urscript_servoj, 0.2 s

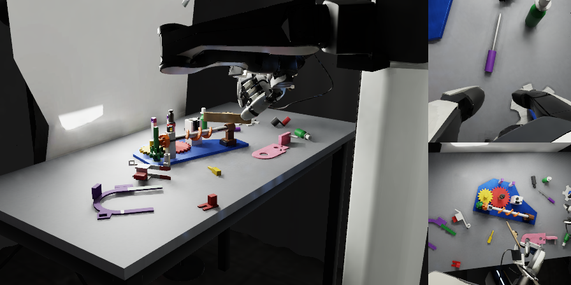R joints -36 -53 65 83 36 -107, 510 -273 84, 15 34 -93, 92 -40 1, 32, tips -12 -101 80, -12 -43 86, -23 -74 14, -41 -74 7, -58 -73 -5. L joints 27 -88 26 89 64 31, 297 -2 136, 39 31 -87, 50 -86 -8, 3, tips 15 -86 74, 14 -56 74, 18 -72 14, 35 -73 4, 53 -71 -3. Camera -527 1046 492, 64 -71 -31, -74 -67 0
servoj([-0.6339, -0.9206, 1.1396, 1.4454, 0.6327, -1.8649]) # right
rq_move(173) # right
set_thumb([-0.012, -0.101, 0.080]) # right
set_index([-0.012, -0.043, 0.086]) # right
set_middle([-0.023, -0.074, 0.014]) # right
set_ring([-0.041, -0.074, 0.007]) # right
set_little([-0.058, -0.073, -0.005]) # right
servoj([0.4651, -1.5366, 0.4521, 1.5456, 1.1099, 0.5409]) # left
rq_move(246) # left
set_thumb([0.015, -0.086, 0.074]) # left
set_index([0.014, -0.056, 0.074]) # left
set_middle([0.018, -0.072, 0.014]) # left
set_ring([0.035, -0.073, 0.004]) # left
set_little([0.053, -0.071, -0.003]) # left

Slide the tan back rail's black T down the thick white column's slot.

rq_move(156) # right
set_thumb([-0.012, -0.100, 0.080]) # right
set_index([-0.012, -0.044, 0.085]) # right
servoj([0.3901, -1.6737, 0.5808, 1.4695, 1.2746, 0.4946]) # left
rq_move(255) # left
